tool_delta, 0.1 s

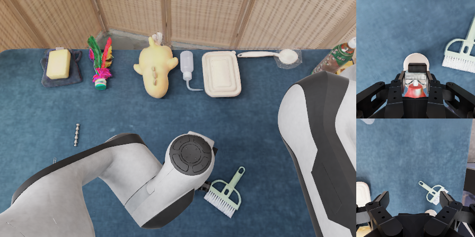R 276 527 166, 1 100 0, 0 0 -100, 85. L 20 720 88, 0 100 0, 91 0 -41, 32. Camera 834, 0 93 36, 100 0 0

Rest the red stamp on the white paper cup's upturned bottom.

R500500500500500500499 L501502500500500500528
